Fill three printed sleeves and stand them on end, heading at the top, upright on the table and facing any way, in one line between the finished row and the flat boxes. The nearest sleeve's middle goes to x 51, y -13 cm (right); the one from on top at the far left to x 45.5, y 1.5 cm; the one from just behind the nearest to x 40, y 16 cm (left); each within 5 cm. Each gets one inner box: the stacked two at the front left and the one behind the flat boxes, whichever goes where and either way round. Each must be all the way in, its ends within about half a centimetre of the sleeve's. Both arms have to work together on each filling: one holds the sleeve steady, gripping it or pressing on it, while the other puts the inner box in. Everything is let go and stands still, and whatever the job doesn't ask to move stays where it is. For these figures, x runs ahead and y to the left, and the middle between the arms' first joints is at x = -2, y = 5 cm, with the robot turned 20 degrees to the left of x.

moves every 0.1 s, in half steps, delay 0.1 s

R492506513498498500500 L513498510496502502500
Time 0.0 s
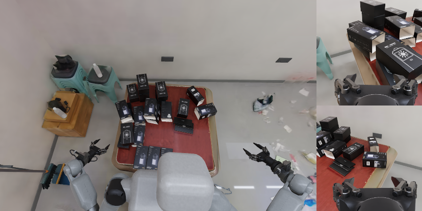C562 R655759314465556576591499542090e623738189 L404796331537556574589499455090e420774205

R481514525496498499500 L525494521494506503500
R456528554494494497489e524464511 L556484548489514507500e425474529
R439540576491490495489e537452524 L578480565483518512500e394464555
R422556586485484494483 L600482574482526514500
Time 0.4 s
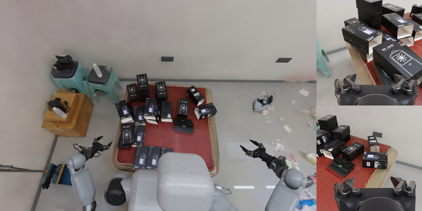C562 R651763322465558574590498543084e626735191 L411795338539563567587499451090e409768210

R417554593485484494488 L600488578482526514500
R415550597487486494484 L608524573472526520500e293236666
R415548597487484494489 L618544574468528522500e361272727
R415550597487484494484e558446598 L603556568472526522500e434286752
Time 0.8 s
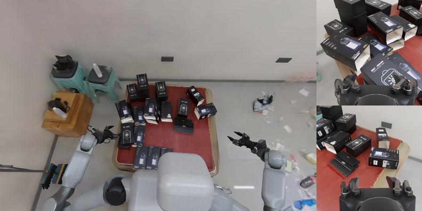C562 R636774340462567564586499551065e636728203 L431791355543573553578500438090e376732232

R417550599489486491489e554438610 L577550567480522521500
R419558593487484492484 L561548553484518516500
R418556591485484492489 L544538543490514513500e568374661
R421554594487486490484 L524526529493506509500e557408606
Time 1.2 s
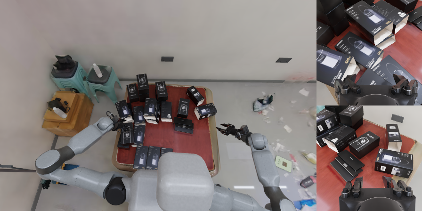C562 R621784360460573556582500558046e646717226 L449800367541584536568498426090e373698276

R417554595487484490489 L498512518497504510500
R419558595487484490484 L497508508
R421558596488486487489
R419558595488486487484 Le511480511
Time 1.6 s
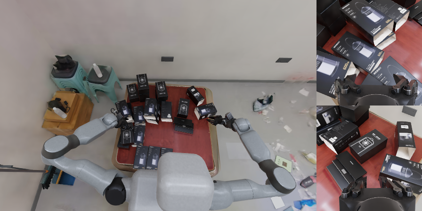C562 R606794380461579546577500564028e647706257 L451802370538586533566500425090e380687289

R417558593489484489489 Le513476510
R419558595489486489487
R419556597489486489492
R422556586491488491493
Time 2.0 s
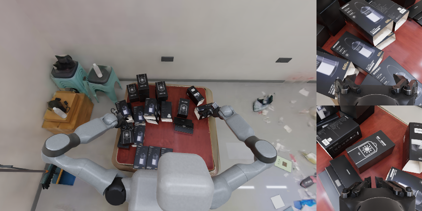C562 R591805398463585537571500571010e636702287 L451803370539586533566499424090e381684290

R429558577493492493500
R439560558495494495495e424522584 Le511482509
R447558545e433524565 Le513480508
R465548528
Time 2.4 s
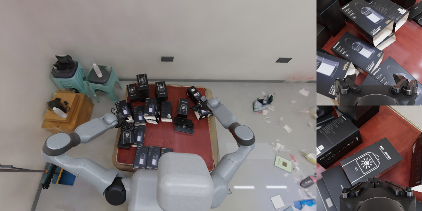C562 R578816413465588532567500574000e621706307 L451802371539586533566499425090e382683291

R476538519
R487520510
R494506503
R498500502
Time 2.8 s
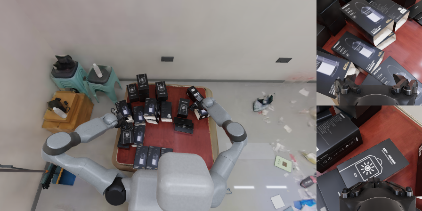C562 R574822416465589531567500575000e615709312 L451803370538586533566500425090e383682291

R500498504 Le507490505
Le507490505
hold
hold
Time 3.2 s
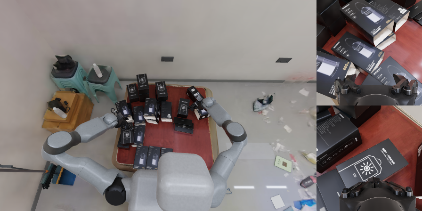C562 R574822416466589531567500574000e615709313 L451802371538586533566500425090e383681292

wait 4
R500506500
R502510500
R504514498
R502510498
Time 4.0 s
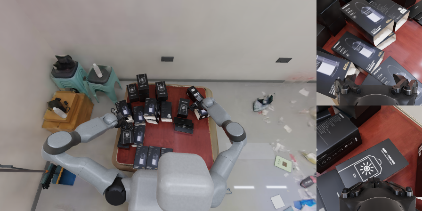C562 R574823416465588531567500574000e615710313 L451803370538586533566500425090e383681292

R502510498
R502510500
R502512500
R502512500
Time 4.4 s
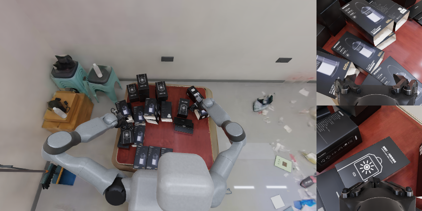C562 R575825416465589531567500574000e614711313 L451803370538586533566500425090e383681292

R502512502
R502510502
R500500500
R500500500
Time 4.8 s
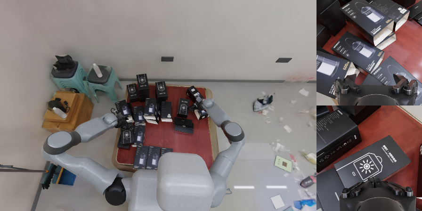C562 R575826416465588531567500574000e614712313 L451803370538586533566500425090e383681292

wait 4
R508504497 L500514500
R514508496 L500530500
R525508493 L500548498
R535508492 L502556500
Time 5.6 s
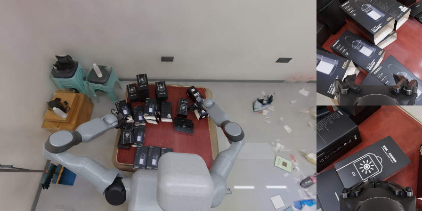C562 R575826417464588531566500575000e614712313 L451807371538586533566500425090e384682294

R543508491 L493542489
R545508488 L487524479
R545512488 L484510468
R543516489 L483504458
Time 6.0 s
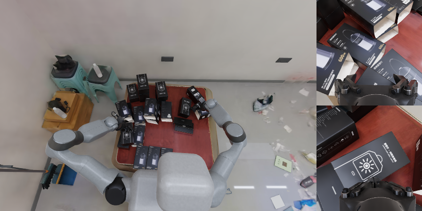C562 R580826416464588531566500575000e616712312 L449813369538586534566500425090e384685295

R537522489 L482502452
R533526488 L484500450e467518444
R523532489 L486500453e469520445
R513536488 L491500459
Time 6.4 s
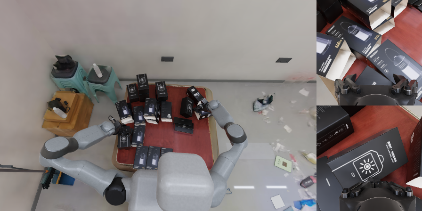C562 R587829415465588532567499574000e617714311 L445814360538586534566501425090e378687286

R506524487 L497496474
R507506489 L504490487
R515480494 L510462501
R519464492 L513436506
